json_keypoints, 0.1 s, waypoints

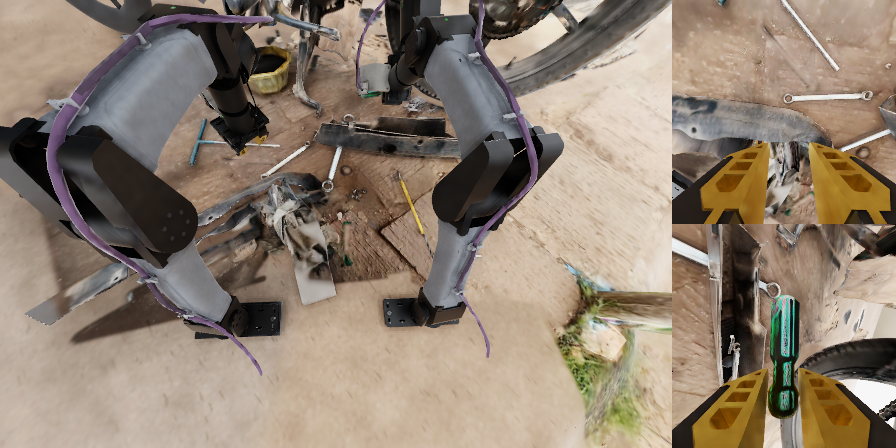R 578 -166 222, 64 5 -77, 77 3 64, 25. L 422 202 193, 15 17 -97, 67 -74 -2, 35. Camera 60 3 589, 33 -3 -94, -4 -100 2
{"right": {"points": [502.0, -171.6, 314.3, 561.1, -166.6, 207.6, 595.4, -165.1, 236.0]}, "left": {"points": [403.7, 182.0, 309.6, 440.5, 181.5, 192.1, 403.4, 222.1, 193.2]}}

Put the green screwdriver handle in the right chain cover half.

{"right": {"points": [521.8, -192.7, 311.1, 589.5, -183.1, 211.9, 602.8, -174.1, 223.9]}, "left": {"points": [403.5, 181.1, 309.8, 440.7, 180.8, 192.3, 402.8, 221.7, 193.5]}}
